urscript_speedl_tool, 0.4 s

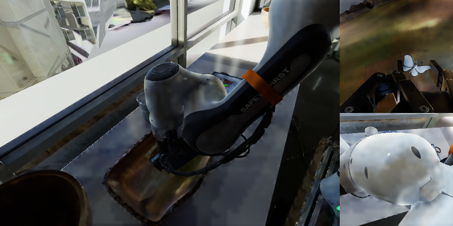R -12 515 332, 3 100 2, -80 3 -59, 43. Camera 574, -3 66 75, 100 4 0

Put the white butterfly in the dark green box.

speedl(in_tool([-0.061, -0.113, -0.013, -0.01, 0.00, 0.20]), a=5)
rq_move(248)
